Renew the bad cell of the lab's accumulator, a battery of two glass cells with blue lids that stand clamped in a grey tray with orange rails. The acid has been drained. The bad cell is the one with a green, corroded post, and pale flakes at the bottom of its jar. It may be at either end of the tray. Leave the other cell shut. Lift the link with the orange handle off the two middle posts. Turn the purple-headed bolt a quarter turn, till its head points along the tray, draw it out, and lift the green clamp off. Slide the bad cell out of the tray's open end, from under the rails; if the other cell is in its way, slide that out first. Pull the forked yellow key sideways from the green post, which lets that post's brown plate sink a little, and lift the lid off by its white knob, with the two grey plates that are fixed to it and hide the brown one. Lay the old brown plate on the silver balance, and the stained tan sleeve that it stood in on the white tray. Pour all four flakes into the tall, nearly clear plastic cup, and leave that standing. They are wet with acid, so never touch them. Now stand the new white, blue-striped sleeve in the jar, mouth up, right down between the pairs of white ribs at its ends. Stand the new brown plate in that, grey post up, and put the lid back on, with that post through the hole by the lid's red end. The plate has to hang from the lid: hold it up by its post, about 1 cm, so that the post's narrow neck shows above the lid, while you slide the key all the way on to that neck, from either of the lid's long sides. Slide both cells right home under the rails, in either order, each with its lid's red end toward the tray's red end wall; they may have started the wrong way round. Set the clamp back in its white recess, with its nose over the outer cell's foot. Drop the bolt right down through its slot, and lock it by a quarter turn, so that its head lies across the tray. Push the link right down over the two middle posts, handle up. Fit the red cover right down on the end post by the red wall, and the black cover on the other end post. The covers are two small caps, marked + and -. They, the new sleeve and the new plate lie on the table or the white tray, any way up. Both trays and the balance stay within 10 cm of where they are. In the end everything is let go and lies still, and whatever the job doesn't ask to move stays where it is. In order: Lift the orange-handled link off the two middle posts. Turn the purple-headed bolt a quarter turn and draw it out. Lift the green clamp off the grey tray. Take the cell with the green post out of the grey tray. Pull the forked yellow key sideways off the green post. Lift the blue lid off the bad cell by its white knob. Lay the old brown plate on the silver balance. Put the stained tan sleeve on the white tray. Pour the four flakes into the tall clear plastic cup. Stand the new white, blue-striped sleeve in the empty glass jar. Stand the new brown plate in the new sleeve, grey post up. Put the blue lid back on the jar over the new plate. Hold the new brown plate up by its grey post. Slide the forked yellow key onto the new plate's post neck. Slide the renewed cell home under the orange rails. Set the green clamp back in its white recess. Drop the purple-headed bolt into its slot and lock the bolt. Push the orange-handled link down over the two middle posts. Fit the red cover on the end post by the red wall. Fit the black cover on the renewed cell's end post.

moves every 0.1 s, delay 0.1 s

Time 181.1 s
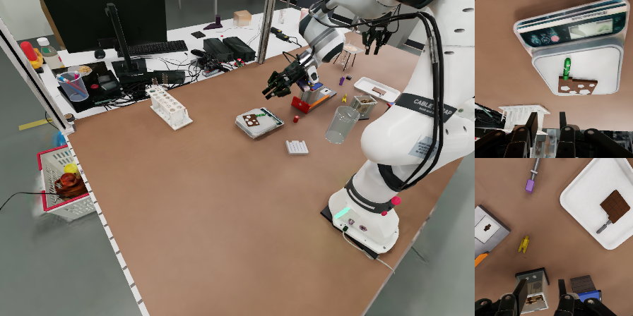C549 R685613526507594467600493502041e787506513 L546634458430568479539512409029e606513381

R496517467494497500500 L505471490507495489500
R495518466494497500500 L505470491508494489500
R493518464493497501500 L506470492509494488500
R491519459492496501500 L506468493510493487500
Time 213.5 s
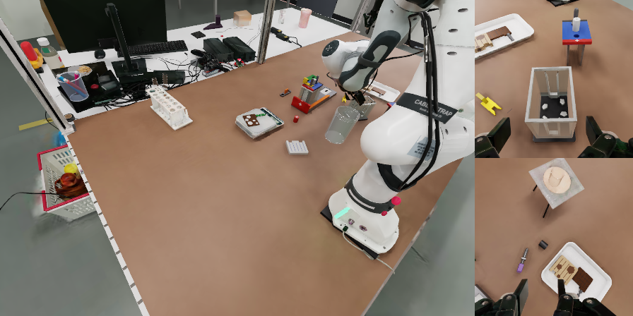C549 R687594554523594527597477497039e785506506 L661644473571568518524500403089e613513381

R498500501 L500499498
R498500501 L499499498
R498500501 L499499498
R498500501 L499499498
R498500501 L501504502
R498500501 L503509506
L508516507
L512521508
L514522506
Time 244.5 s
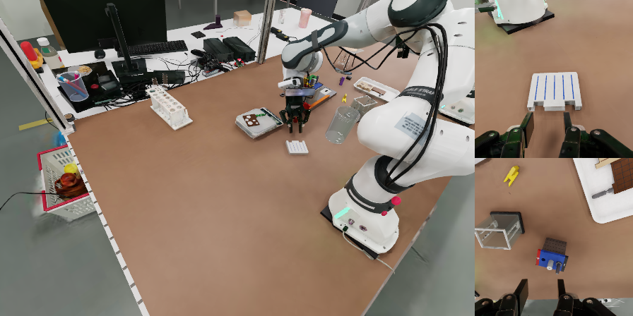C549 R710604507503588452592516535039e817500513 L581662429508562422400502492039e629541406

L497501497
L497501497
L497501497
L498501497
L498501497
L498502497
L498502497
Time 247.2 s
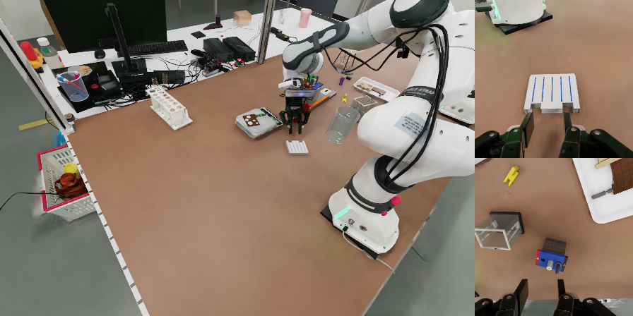C549 R710604507503588452592516535039e817500513 L580663427506561421400500492039e631542407

L499509487e513505500
L500507489e515507500
L501508491
L501508493
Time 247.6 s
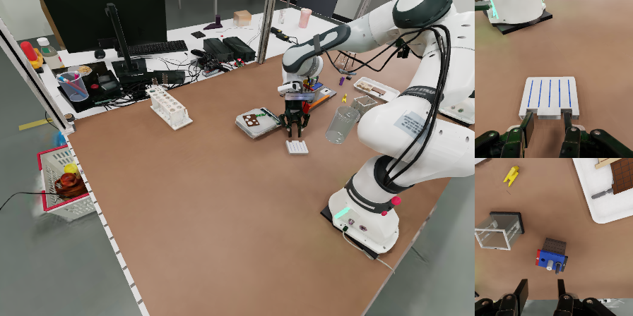C549 R710604507503588452592516535039e817500513 L580664423506561421400499492039e633542406

L500509493
L500509492
L500508492e511508501
L501507493e512508501
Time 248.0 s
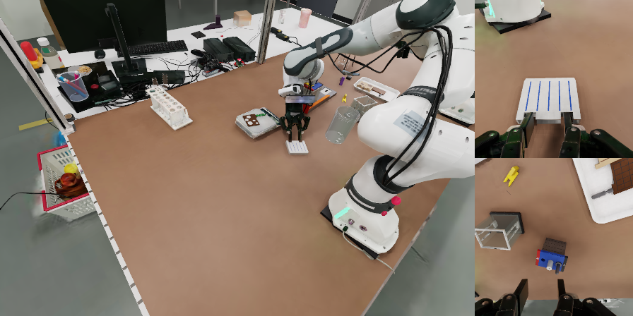C549 R710604507503588452592516535039e817500513 L580666421506561421400499492039e635544406

L500506495
L500505497
L500504499
L500504500
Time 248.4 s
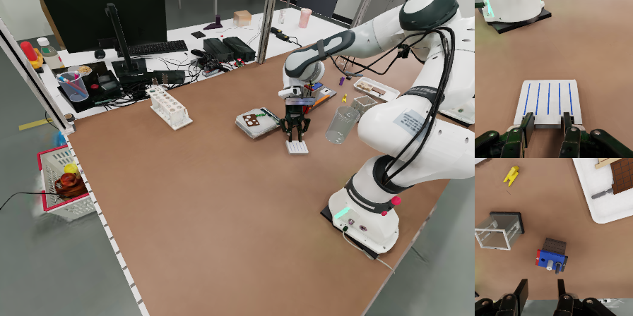C549 R710604507503588452592516535039e817500513 L580667420505561421400499492039e637545406

L500503501
L500503501
L500503500
L500503500
L500503500
L501503501
L501503501
L500503500
L500502500
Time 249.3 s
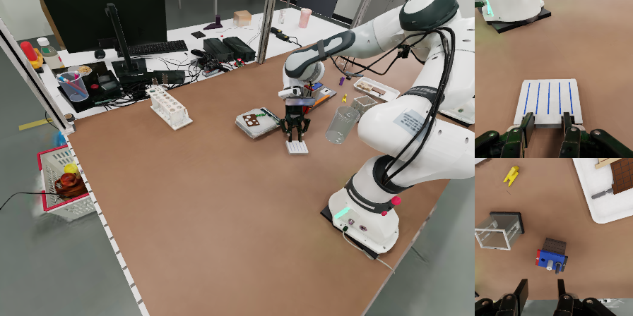C549 R710604507503588452592516535039e817500513 L580667420506561421400499492039e638545406

L500502500
L500502500
L500502500
L500502500
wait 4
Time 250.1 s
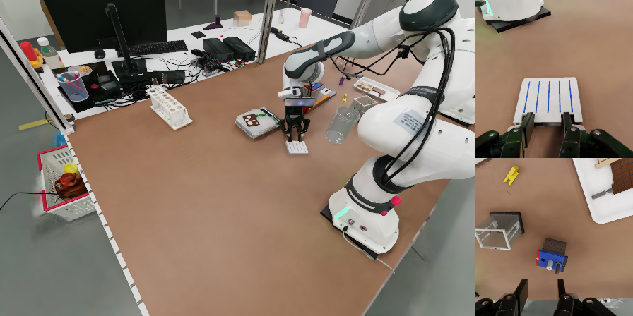C549 R710604507503588452592516535039e817500513 L580668420506561421400500493039e638545406

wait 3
L501500500
L501500499
L501501499
L501501498500501500460e507505500
L501500498500501500460e509505500
L502493497500501500463
L502486496499500500468
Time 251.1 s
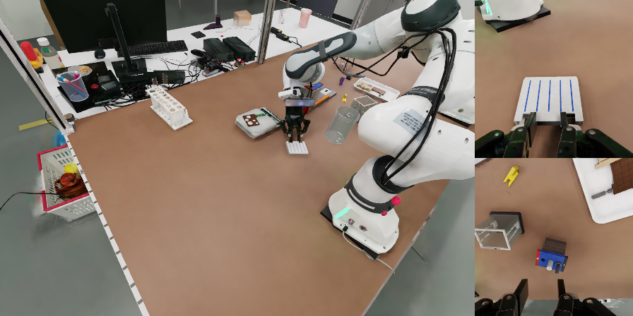C549 R710604507503588452592516535039e817500513 L580668419505562421400500493032e639546406

L503475496499500499468
L504465496499500498468
L511454499500501495490
L517446501501503491490
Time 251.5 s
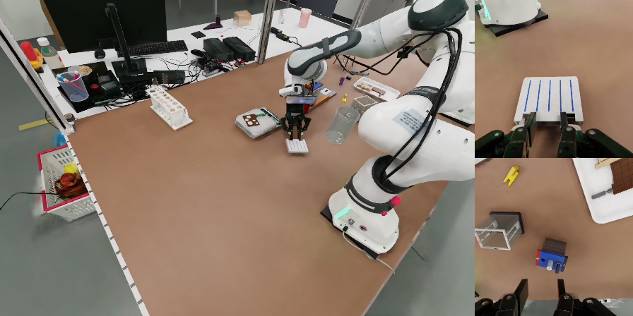C549 R710604507503588452592516535039e817500513 L580662420504562422400500494032e642543403

L528442511502507486490
L536441519503509483490e490457473
L542440524504512480490
L544439526504513479490
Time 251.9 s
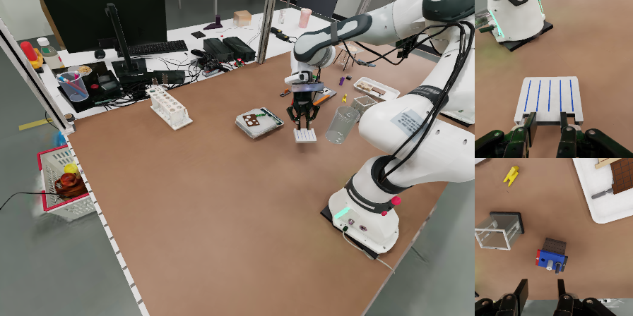C549 R710604507503588452592516536039e817500513 L587651424507565424401512501032e642535398

L543438526505515479490
L541438525505515479490
L540437525505515480490
L540437524506515480490
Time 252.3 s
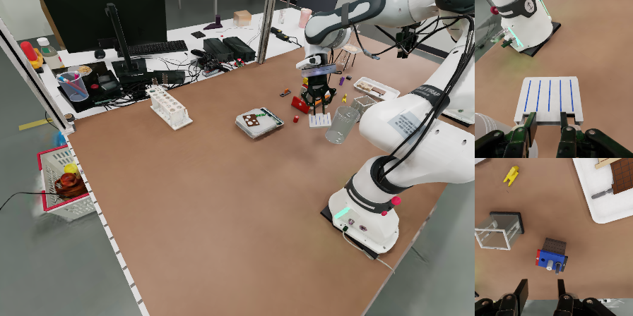C549 R710604507503588452592516536039e817500513 L603634434512568428408535518032e639526391

L539437524506516480490
L539437524506516481490
L538438524506516481490
L538439524507516482490
